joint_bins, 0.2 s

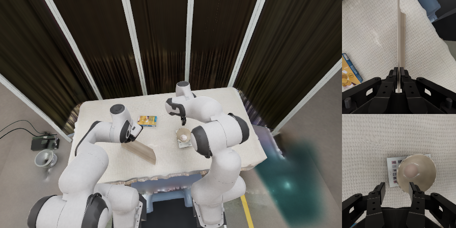R joints 6 11 6 -126 1 127 54, 495 -140 150, -17 -1 -98, -98 -4 17, 42. L joints -10 -32 0 -159 0 127 69, 343 190 237, 0 -1 -100, -84 55 -1, 4. Camera -156 -42 1256, 54 -1 -84, -7 -100 -3

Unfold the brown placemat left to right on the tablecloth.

128 128 128 128 128 128 128 126 140 123 132 136 124 107 105 1
